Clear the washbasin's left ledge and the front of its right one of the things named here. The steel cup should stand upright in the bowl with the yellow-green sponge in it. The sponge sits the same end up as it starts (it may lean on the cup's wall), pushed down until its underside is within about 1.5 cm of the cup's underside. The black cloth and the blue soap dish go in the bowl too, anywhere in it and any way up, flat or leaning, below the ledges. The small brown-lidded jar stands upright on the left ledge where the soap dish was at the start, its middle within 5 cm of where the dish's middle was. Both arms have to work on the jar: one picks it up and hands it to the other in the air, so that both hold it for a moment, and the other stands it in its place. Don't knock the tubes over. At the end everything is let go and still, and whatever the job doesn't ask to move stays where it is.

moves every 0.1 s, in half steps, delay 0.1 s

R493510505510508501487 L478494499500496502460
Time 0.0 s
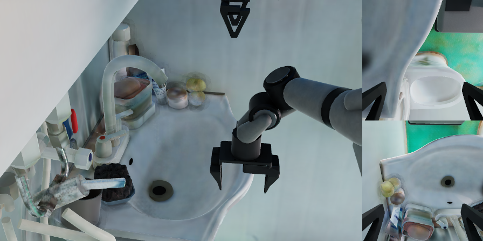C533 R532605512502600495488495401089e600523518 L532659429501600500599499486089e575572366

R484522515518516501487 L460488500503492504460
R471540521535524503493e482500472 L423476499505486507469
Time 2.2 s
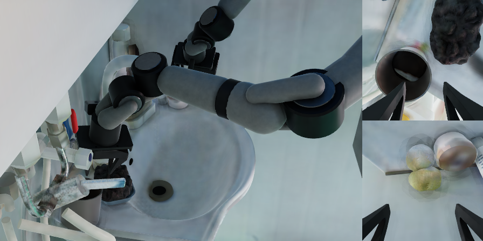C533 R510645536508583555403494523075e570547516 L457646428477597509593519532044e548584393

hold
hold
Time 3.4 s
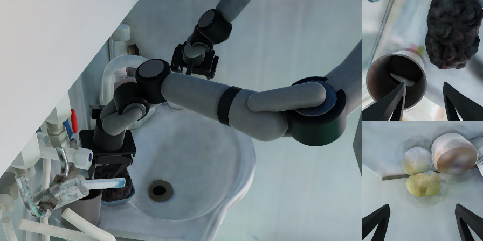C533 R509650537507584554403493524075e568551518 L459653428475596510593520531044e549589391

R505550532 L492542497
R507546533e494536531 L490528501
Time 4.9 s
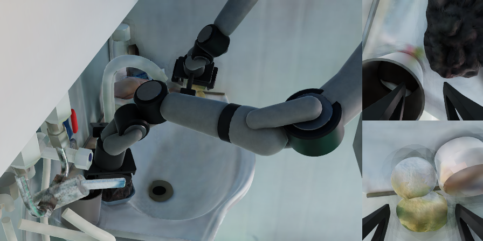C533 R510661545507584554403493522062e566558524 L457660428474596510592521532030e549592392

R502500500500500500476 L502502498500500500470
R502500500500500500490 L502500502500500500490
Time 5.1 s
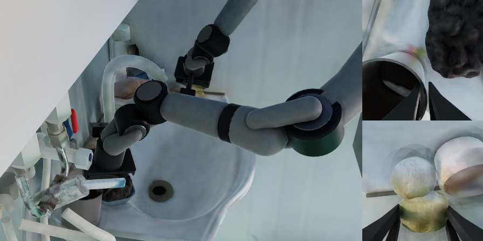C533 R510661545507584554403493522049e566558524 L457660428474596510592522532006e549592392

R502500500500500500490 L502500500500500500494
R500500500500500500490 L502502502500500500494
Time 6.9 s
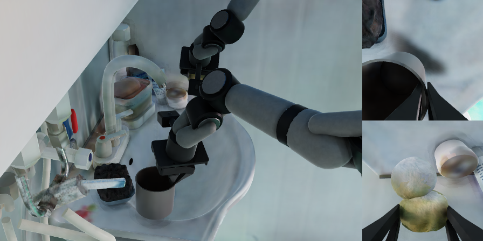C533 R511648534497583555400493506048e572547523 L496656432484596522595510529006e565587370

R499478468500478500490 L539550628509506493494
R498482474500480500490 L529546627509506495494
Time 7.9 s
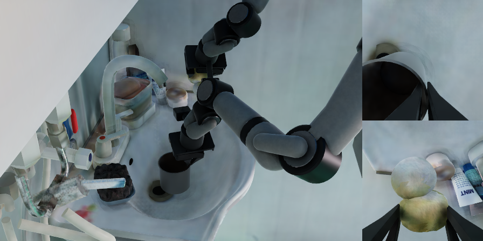C533 R511642525484583553402492483048e577541522 L504684482493595530597499525006e554616403

L496530513
L497514507
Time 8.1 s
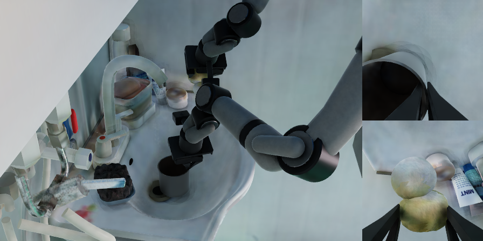C533 R511642525484583553402492483048e577541522 L504687482494595530597499525006e554617405

L495502507
L497496505
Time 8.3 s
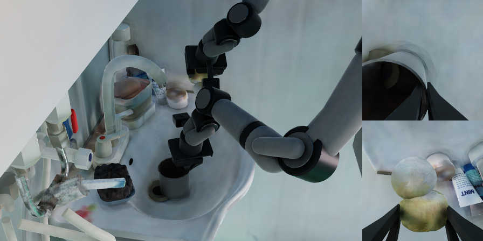C533 R511642525485583553402493483048e577541522 L504689483494595530597499525006e554618405

L497496505
L497498505
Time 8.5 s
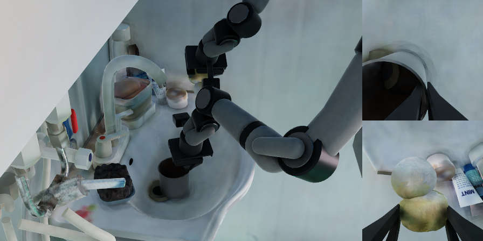C533 R511642524485583553402493483048e577541522 L504689483493595530597499525006e554618405

L496498503
L497496505
L496498503
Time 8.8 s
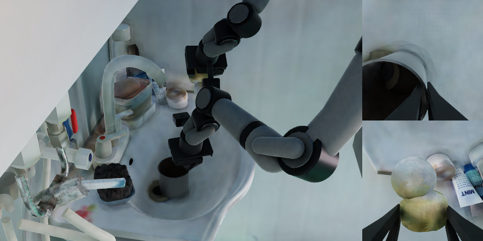C533 R511642524485583553402493483048e577541522 L504689483493595530597499524006e554618405

hold
hold
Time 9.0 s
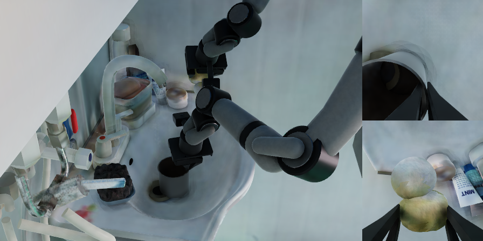C533 R511642524485583553402493483048e577541522 L504689483493595530597499524006e554618406

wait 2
L500498500500500500540
L500498500500500500540
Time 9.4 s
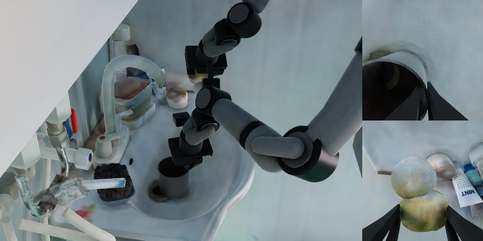C533 R511642524485583553402493483048e577541522 L504689483493595530597499524014e554618406

L500500500500500500540
L500500500500500500540
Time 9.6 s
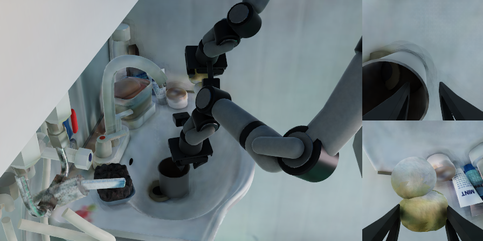C533 R511642524485583553402493483048e577541522 L504689483493595530597499524048e554618406

L500498500500500500540
L500498500500500500528
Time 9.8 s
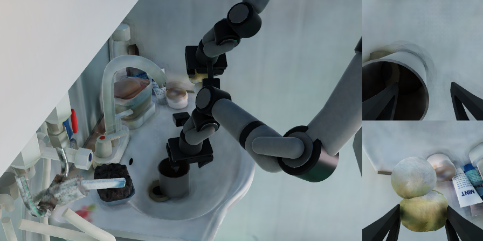C533 R511642524485583553402493483048e577541522 L504689483493595530597499524078e554618406

L500500498500500500511
hold
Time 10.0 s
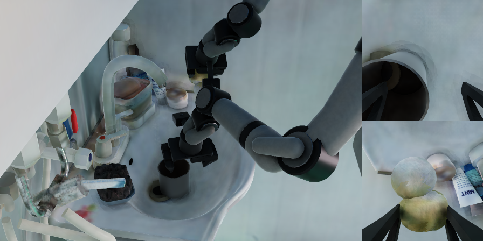C533 R511642524485583553402493483048e577541522 L504689483493595530597499524088e554618406

hold
hold
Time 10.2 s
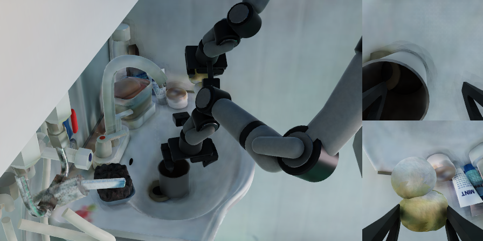C533 R511642524485583553402493483048e577541522 L504688483493595530597499524089e554617405

hold
L503480493
L504458487
L494432458
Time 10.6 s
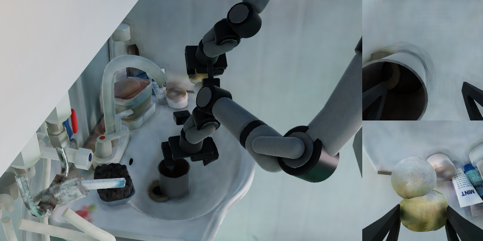C533 R511642524485583553402493483048e577541522 L504686483493595531597500524089e554617404

L486422431498496500500
R491506483498496500490 L467428398498494500500
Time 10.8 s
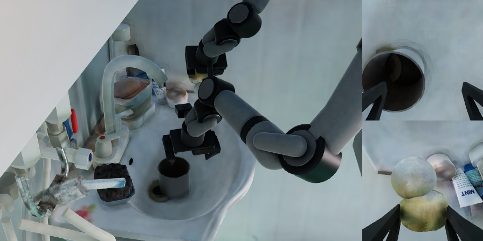C533 R511642524485583553402493483048e577541522 L504677478492595531597500523089e554612398

R483512466498492502490 L458438383498494500500
R470522434498484502490 L452444380500494502500
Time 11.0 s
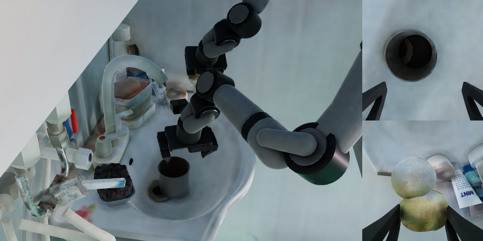C533 R511643522484584552402493482048e575542521 L500670467492595531597500525089e555606391

R459528413499478504490 L447444385
R452534394499472504490 L432444407500496502500
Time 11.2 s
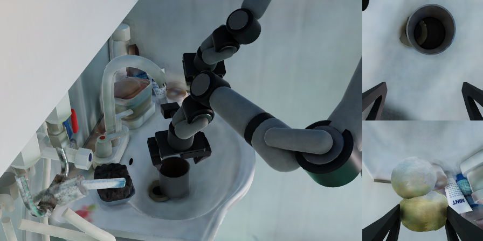C533 R507645514480584551403493475048e572544518 L494665456490595531596501526089e556600384

R449540390499472504490 L413446420500494502500
R449546390497472505490 L402456454500494502500
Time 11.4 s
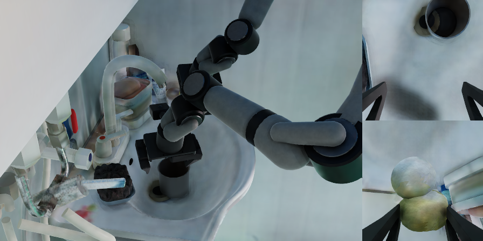C533 R503649504475583549406491467048e568548513 L486660448490594531596501528089e556595382

R452550392497470505490 L404466482500494502500
R463558411497472505490 L423476511
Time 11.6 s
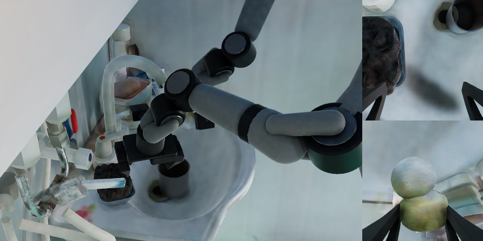C533 R498653494469583546410490458048e564553509 L476658443488595529595502532089e553592385

R469562424497476505490 L436480520504500501500
R478558447498482502490 L454484515
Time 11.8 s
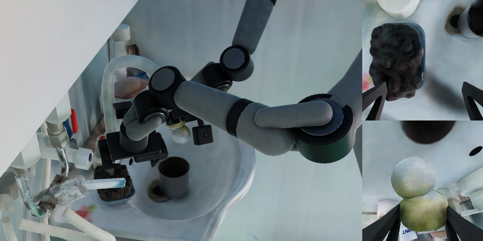C533 R494659486465584542413488451048e561558505 L469656445487594531595503531089e550592390

R482552460498484502490 L467490507
R491542477498488502490 L484494504
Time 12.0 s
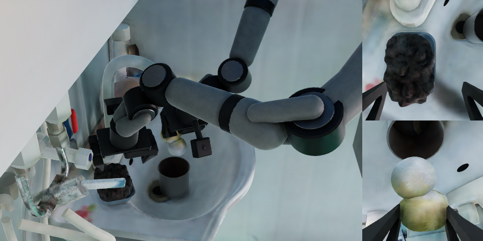C533 R493664482462584540416487447048e560563503 L466655445487594531595503531089e549591393

R492532485498490502490 L495496505
R493514491500494502490 L499496504
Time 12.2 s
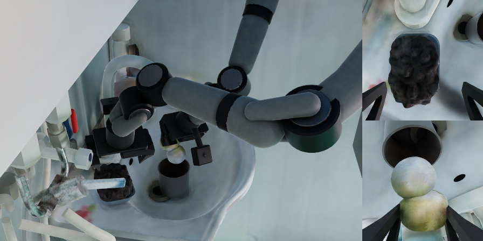C533 R492667480461584538417487445048e559565503 L465655445487594531595503531089e548591393

R493504495 L500496502
R496502499 L500496500
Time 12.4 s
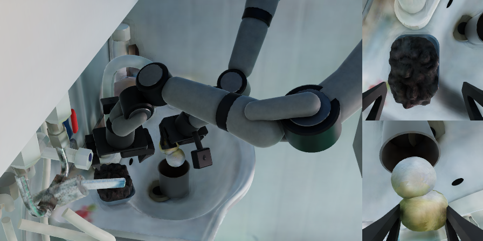C533 R492668480461584538418486445048e559566502 L465655446487594531595503531089e548591393

R496502503
hold
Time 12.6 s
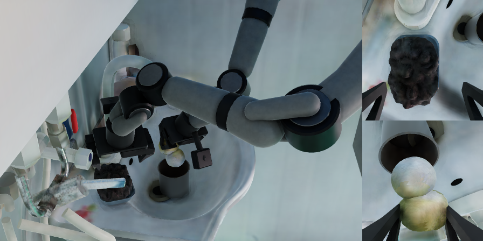C533 R492668480461584538418486445048e559566502 L465655446487594531595502531089e548591393

hold
hold
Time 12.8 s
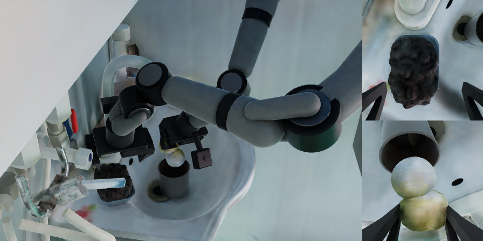C533 R492668480460583538418486445048e559566502 L465655446487594531595502531089e548591393

hold
hold
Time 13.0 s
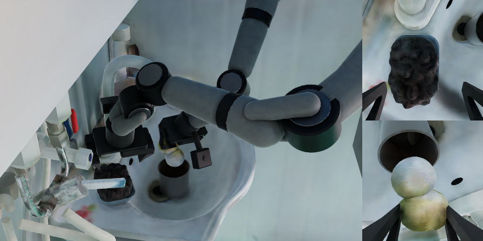C533 R492668480460583538418486444048e559566502 L465654446487594531595502531089e548591393

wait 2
R507516503 L495508493
R513530506 L492516485500498500500
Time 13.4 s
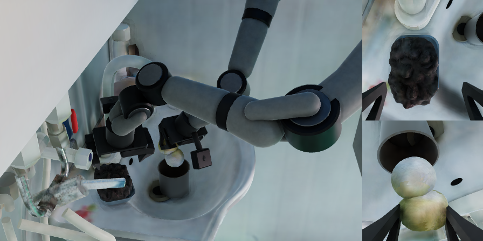C533 R492668480460583538418486444048e558567502 L465654446487594532595503531089e548591393

R513546504 L488526473
R504548501 L488534471
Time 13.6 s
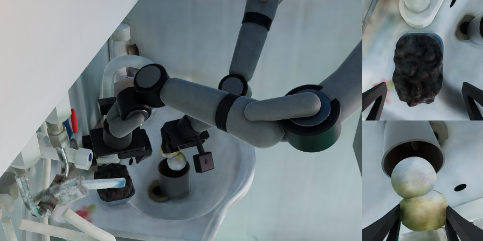C533 R493673481460584538418487444048e558570502 L463655443486594531595504532089e548592393

R500548498 L492546489
R502548498 L499552510
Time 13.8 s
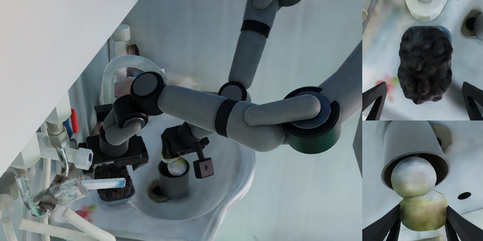C533 R493677481460584538418486444048e557573502 L462658440486594531595504532089e548593394

R502538498 L502550524
R502528500 L499546520
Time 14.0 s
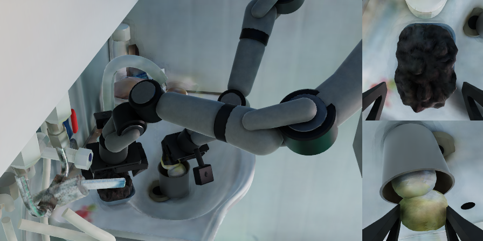C533 R493681481460584538418486444047e557576501 L462662442487594531595502532089e548595396

R500512500 L502538512
L506532513
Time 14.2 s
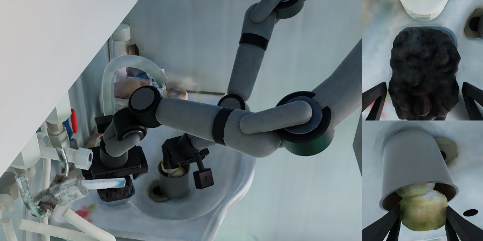C533 R493684480460584537418487444047e557578501 L462666443487594531595502532089e547597398

L504530514
Re500506512 L501530510
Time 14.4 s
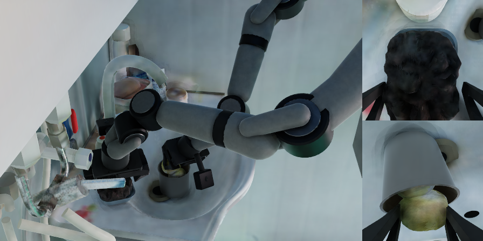C533 R493684480460584537418487444047e557579501 L462669445487594531595502532089e547598399

Re500506512 L499526508
R507502505 L499522506
